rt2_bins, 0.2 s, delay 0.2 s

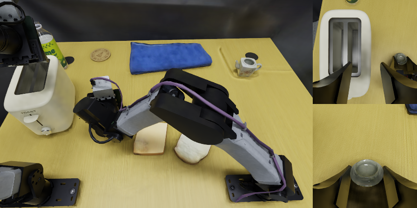R 317 167 18, 94 18 -29, 18 -98 0, 55. L 293 314 252, 74 16 -65, 20 -98 -1, 49. Camera -81 -9 557, 58 -1 -82, -2 -100 0

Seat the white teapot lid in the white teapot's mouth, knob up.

0 128 127 135 126 129 129 114 128 128 128 128 128 128 109
